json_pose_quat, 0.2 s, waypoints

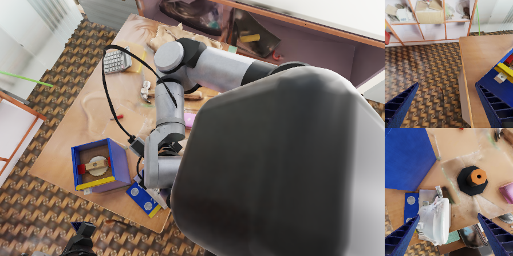R 281 -69 155, 39 -16 -91, -39 -92 -1, 103. L 443 222 226, 80 -12 -58, -14 -99 0, 103. Camera 131 17 889, 9 -31 -95, -96 -29 0
{"right": {"position": [0.281, -0.069, 0.155], "rotation": [0.040, 0.956, -0.196, 0.214], "gripper": 0.103}, "left": {"position": [0.443, 0.222, 0.226], "rotation": [0.031, 0.887, -0.066, 0.456], "gripper": 0.103}}

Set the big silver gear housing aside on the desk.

{"right": {"position": [0.276, -0.052, 0.152], "rotation": [0.045, 0.956, -0.198, 0.213]}}
